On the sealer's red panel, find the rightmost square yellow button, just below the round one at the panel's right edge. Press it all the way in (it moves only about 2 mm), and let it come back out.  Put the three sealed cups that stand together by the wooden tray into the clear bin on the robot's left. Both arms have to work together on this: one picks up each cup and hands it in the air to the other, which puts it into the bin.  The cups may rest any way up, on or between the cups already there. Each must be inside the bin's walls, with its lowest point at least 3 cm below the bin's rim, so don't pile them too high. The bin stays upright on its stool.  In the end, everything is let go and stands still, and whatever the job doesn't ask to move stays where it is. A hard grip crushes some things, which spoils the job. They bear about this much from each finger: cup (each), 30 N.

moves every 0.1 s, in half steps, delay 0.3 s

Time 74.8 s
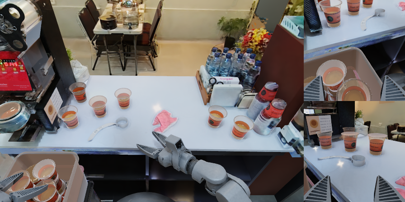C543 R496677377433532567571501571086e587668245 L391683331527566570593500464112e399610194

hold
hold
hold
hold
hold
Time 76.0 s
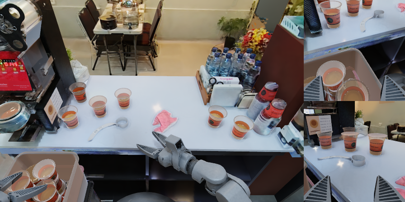C543 R496677377433532567571501571086e587668245 L392682330527566570593499464112e399609194

done
